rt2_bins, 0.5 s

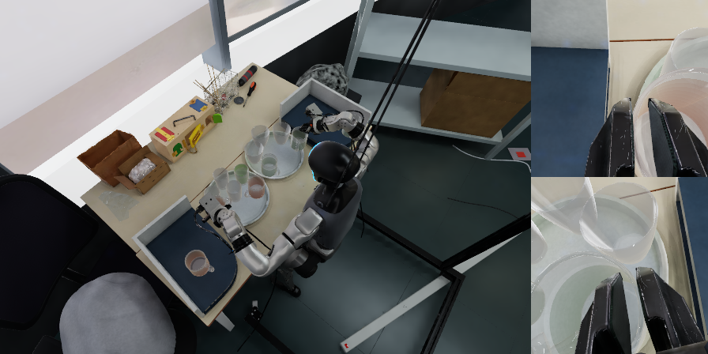R 304 -258 153, 77 13 -63, 16 -99 0, 9. L 333 272 147, 79 -5 -61, -3 -100 3, 10. Camera -148 498 1164, 34 -39 -85, -76 -65 0

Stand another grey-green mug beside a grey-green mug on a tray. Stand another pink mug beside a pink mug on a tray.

0 126 172 123 125 125 146 255 104 81 125 132 122 87 255
